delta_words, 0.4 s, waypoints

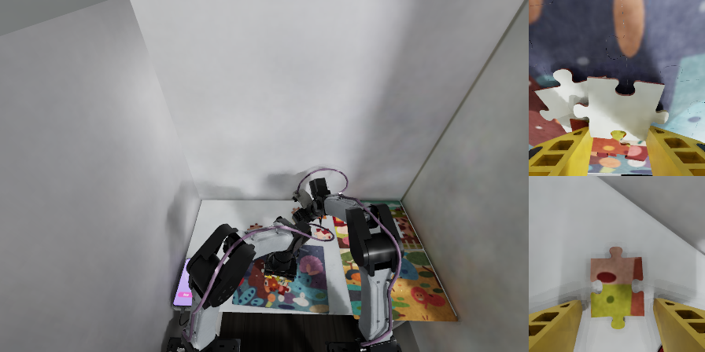R 140 807 570, -30 86 42, 79 -2 62, 61. L 27 804 314, -9 99 -10, 98 7 -19, 44. Camera 821, -2 71 71, 100 3 0

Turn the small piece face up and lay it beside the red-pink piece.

R up 20 tipaway 0 open 1 L up 20 tipright 2 close 8
